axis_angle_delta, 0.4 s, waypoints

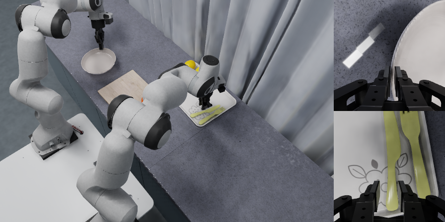R 631 -138 73, 0 1 -100, -30 -95 -1, 23. L 457 542 75, -29 -41 -87, -58 -64 50, 6. Camera -25 -664 1265, 35 43 -83, 78 -63 0

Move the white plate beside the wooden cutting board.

right position: 0.1 -0.1 -0.2; rotation: -0.43 0.14 0.89 1.3; gripper: 2.3
left position: 0.6 2.3 -3.0; rotation: 0.27 0.90 -0.33 3.0; gripper: 0.0
